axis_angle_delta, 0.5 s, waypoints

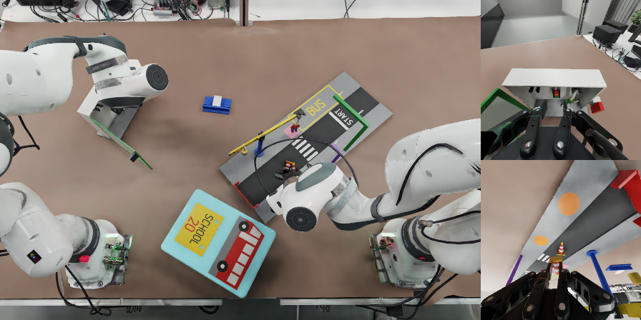R 223 -156 105, 60 -12 -79, 21 98 0, 16. L 472 468 162, 25 66 -71, 93 -36 0, 35. Camera -80 21 1045, 34 1 -94, 0 -100 -1

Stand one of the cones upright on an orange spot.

right position: -1.0 -3.3 -0.8; rotation: -0.11 -0.86 0.49 19.6; gripper: 0.0
left position: 0.0 0.0 0.0; rotation: -0.21 0.48 0.85 0.1; gripper: 3.6
